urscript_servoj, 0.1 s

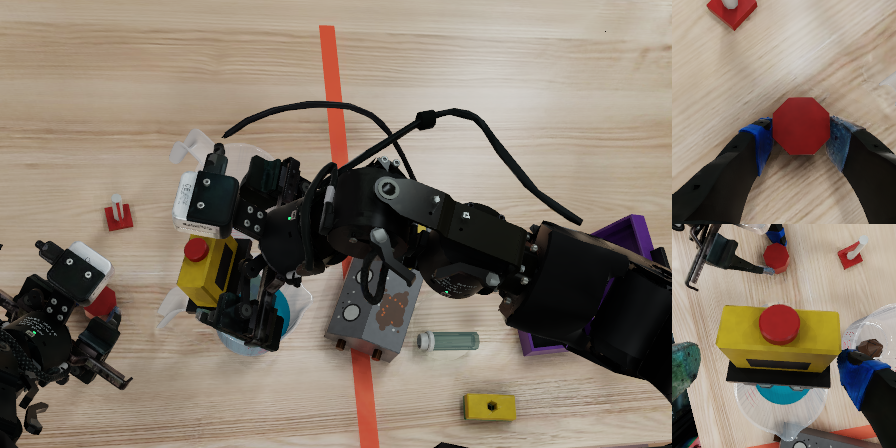R joints 45 -2 -70 76 43 7 -63, 250 159 159, 10 51 -85, 97 -24 -4, 86. L joints -9 -48 42 47 -26 -32 -15, 264 269 13, 55 -42 -73, -61 -80 0, 32. Camera 1 202 865, 37 -20 -91, -8 -98 18
servoj([0.7887, -0.0371, -1.2261, 1.3292, 0.7442, 0.1308, -1.1051]) # right
rq_move(16) # right
servoj([-0.1527, -0.8383, 0.7281, 0.8237, -0.4578, -0.5539, -0.2567]) # left
rq_move(167) # left

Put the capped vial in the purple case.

servoj([0.8431, 0.0217, -1.1815, 1.4542, 0.7983, 0.1196, -1.2216]) # right
rq_move(12) # right
rq_move(255) # left
